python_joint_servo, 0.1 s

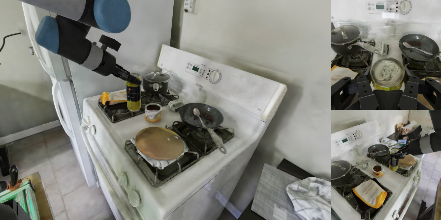R joints -175 -90 109 17 93 -178, 500 167 250, 81 2 -58, 3 -100 0, 53. Camera 221 -357 492, 55 64 -54, 78 -62 7
arm.servo_j([-3.049, -1.565, 1.899, 0.294, 1.625, -3.109])
arm.gripper.move(0.053)

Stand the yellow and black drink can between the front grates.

arm.servo_j([-3.035, -1.501, 2.059, 0.069, 1.634, -3.101])
arm.gripper.move(0.013)
